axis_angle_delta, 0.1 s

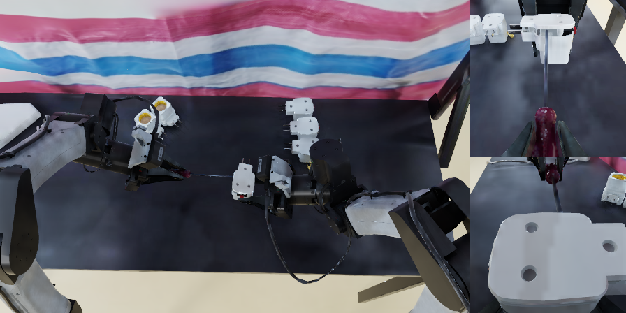R 276 -10 71, 11 94 -33, 99 -11 0, 42. L 300 127 104, -9 -91 -41, -100 10 1, 16. Camera 1 -8 877, 39 3 -92, 2 -100 -2

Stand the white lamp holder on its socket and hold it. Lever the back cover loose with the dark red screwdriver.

right rotation: -0.30 0.77 0.56 0.1; gripper: 0.0
left position: 0.2 3.1 0.1; rotation: 1.00 -0.02 -0.01 4.8; gripper: 0.0
